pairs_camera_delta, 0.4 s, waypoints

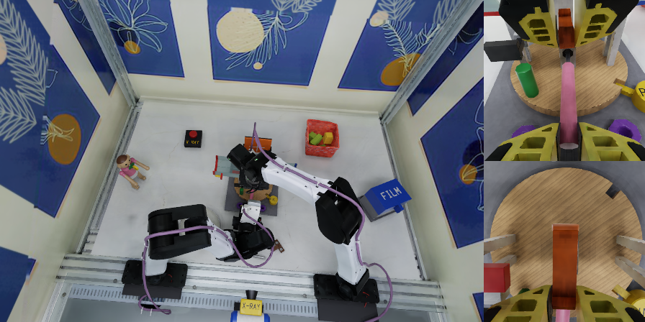R 42 81 979, 1 24 97, 100 9 -4, 15. L 29 164 957, 13 -61 79, 99 17 -3, 11. Camera 946, 2 -52 -85

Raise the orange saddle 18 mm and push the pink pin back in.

R: position x=+0 y=-10 z=-12 grip=-9 | L: position x=-3 y=+5 z=-3 rotation rx=-0.2 ry=+0.6 rz=+0.3 grip=-11
